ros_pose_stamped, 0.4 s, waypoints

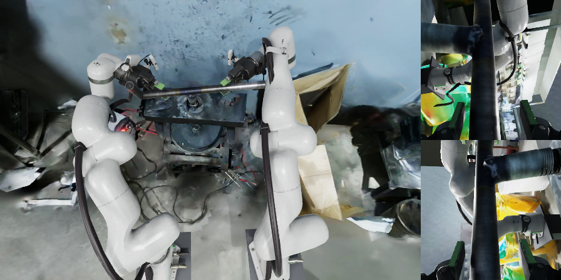R 584 -51 864, -60 79 -13, 14 -6 -99, 67. L 571 195 864, -57 -82 0, -11 8 99, 69. Camera -99 42 1668, 48 -3 -88, -4 -100 1
right_pose: {position: {x: 0.5839, y: -0.0512, z: 0.8641}, orientation: {x: -0.704, y: -0.267, z: 0.186, w: 0.631}}
right_gripper: {position: 0.0673}
left_pose: {position: {x: 0.5714, y: 0.1951, z: 0.8639}, orientation: {x: 0.659, y: -0.256, z: -0.164, w: 0.689}}
left_gripper: {position: 0.0692}

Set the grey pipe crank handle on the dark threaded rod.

right_pose: {position: {x: 0.6089, y: -0.0501, z: 0.8736}, orientation: {x: -0.716, y: -0.226, z: 0.137, w: 0.646}}
right_gripper: {position: 0.0821}
left_pose: {position: {x: 0.5943, y: 0.1984, z: 0.8618}, orientation: {x: 0.673, y: -0.202, z: -0.117, w: 0.702}}
left_gripper: {position: 0.0817}
